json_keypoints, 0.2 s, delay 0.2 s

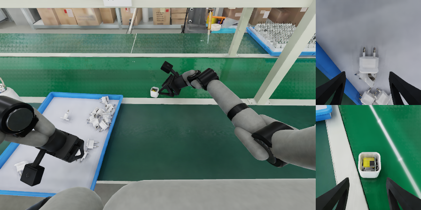R 636 38 51, 27 74 -61, 94 -35 -1, 50. L 304 333 74, 17 -8 -98, 36 93 -1, 58. Base. Camera 64 59 539, 69 0 -72, -1 -100 -1
{"right": {"points": [603.8, -51.6, 124.7, 603.3, 49.7, 51.6, 668.9, 25.6, 51.0]}, "left": {"points": [282.7, 342.2, 191.6, 317.6, 369.7, 73.5, 289.7, 296.4, 74.2]}, "base": [0.0, 0.0, 0.000]}

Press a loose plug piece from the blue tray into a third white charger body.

{"right": {"points": [610.2, -43.2, 108.5, 603.3, 59.4, 34.3, 680.5, 31.1, 33.4]}, "left": {"points": [285.3, 341.7, 175.2, 321.9, 369.4, 57.5, 293.4, 296.0, 57.7]}, "base": [0.0, 0.0, -0.001]}
